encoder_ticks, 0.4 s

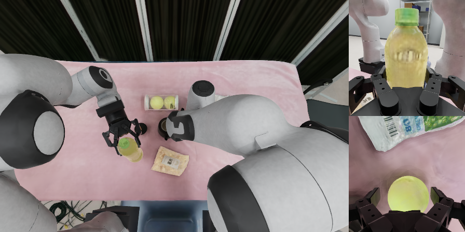R joints 33 21 -12 -139 12 159 -12, 459 -88 32, 0 0 -100, -37 -93 0, 85. L joints 11 28 -6 -119 -24 69 119, 296 158 189, -87 -47 -14, -47 88 0, 60. Camera 152 -12 873, 38 2 -93, 5 -100 0
2418,2282,1915,468,2182,3853,1906,85,2169,2370,1978,691,1774,2835,3404,60

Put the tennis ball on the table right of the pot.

2426,2168,1876,443,2116,3767,1933,85,2169,2370,1978,691,1774,2835,3404,21
